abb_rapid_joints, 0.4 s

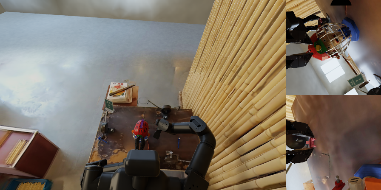R joints -107 -33 138 -104 19 24 48, 575 -168 100, 56 -12 -82, 38 91 12, 34. L joints -20 27 -73 -139 -150 -58 -86, 366 14 193, 99 -7 -11, 12 85 51, 25. Camera -99 -3 1261, 66 1 -75, 5 -100 2
T_ROB_R: MoveAbsJ [-107.0,-32.7,138.2,-104.4,18.8,23.7,48.0], vmax, fine, tool0;
T_ROB_R: g_MoveTo 33.8;
T_ROB_L: MoveAbsJ [-20.1,27.3,-73.3,-138.6,-149.6,-57.7,-85.8], vmax, fine, tool0;
T_ROB_L: g_MoveTo 25.1;

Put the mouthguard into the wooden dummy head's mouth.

T_ROB_R: MoveAbsJ [-108.4,-35.5,133.4,-104.8,11.2,20.7,50.8], vmax, fine, tool0;
T_ROB_R: g_MoveTo 0.0;
T_ROB_L: MoveAbsJ [-20.7,31.3,-75.2,-139.5,-151.4,-47.5,-84.0], vmax, fine, tool0;
T_ROB_L: g_MoveTo 26.0;
